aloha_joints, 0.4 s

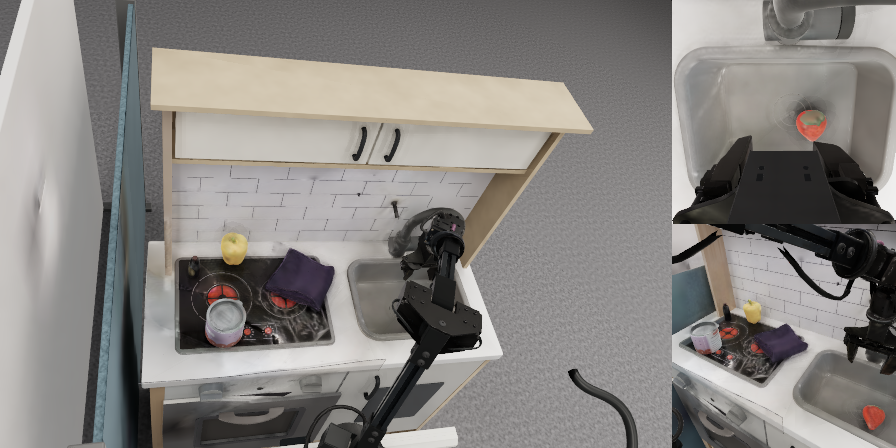R joints -32 16 4 4 63 -32, 303 -203 140, 11 -2 -99, -4 -100 1, 47. Camera -191 261 948, 58 -31 -76, -21 -95 22
[-0.567, 0.279, 0.062, 0.064, 1.106, -0.567, 0.93]

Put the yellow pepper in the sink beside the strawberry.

[-0.336, 0.108, 0.162, 0.039, 1.093, -0.177, 0.51]
